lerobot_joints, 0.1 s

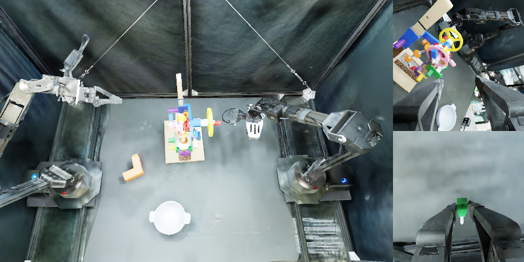R joints -47 -2 37 1 55 -37, 204 -267 61, -1 1 -100, 99 -16 -1, 13. L joints 62 -38 20 -53 68 2, 147 211 420, 10 -91 -41, -55 -40 74, 42. Camera -251 -6 1043, 43 -2 -90, -2 -100 2
{"right_j1.pos": -46.8, "right_j2.pos": -2.1, "right_j3.pos": 37.1, "right_j4.pos": 1.4, "right_j5.pos": 54.9, "right_j6.pos": -37.3, "right_grip.pos": 22, "left_j1.pos": 61.9, "left_j2.pos": -38.1, "left_j3.pos": 19.8, "left_j4.pos": -52.8, "left_j5.pos": 68.3, "left_j6.pos": 2.5, "left_grip.pos": 69}

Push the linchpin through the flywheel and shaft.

{"right_j1.pos": -46.8, "right_j2.pos": -2.9, "right_j3.pos": 36.0, "right_j4.pos": 1.3, "right_j5.pos": 55.7, "right_j6.pos": -37.0, "right_grip.pos": 5, "left_j1.pos": 61.9, "left_j2.pos": -38.1, "left_j3.pos": 19.8, "left_j4.pos": -52.8, "left_j5.pos": 68.3, "left_j6.pos": 2.5, "left_grip.pos": 71}
